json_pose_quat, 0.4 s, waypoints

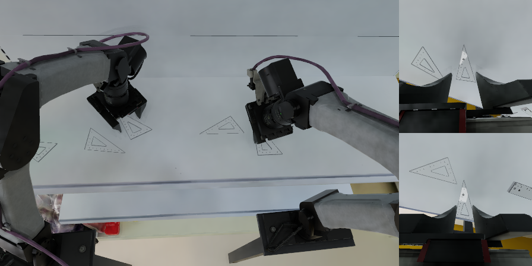R 231 -234 57, 35 8 -93, 23 -97 1, 42. L 323 126 26, 14 14 -98, 63 -78 -2, 63. Camera -82 3 713, 45 -9 -89, -10 -99 5
{"right": {"position": [0.231, -0.234, 0.057], "rotation": [0.018, -0.977, -0.113, -0.181], "gripper": 0.042}, "left": {"position": [0.323, 0.126, 0.026], "rotation": [0.041, -0.938, -0.332, -0.091], "gripper": 0.063}}

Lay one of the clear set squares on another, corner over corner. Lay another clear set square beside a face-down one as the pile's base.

{"right": {"position": [0.256, -0.100, 0.078], "rotation": [0.051, -0.946, -0.254, -0.193], "gripper": 0.038}, "left": {"position": [0.288, 0.191, 0.077], "rotation": [0.026, -0.985, -0.152, -0.078], "gripper": 0.072}}
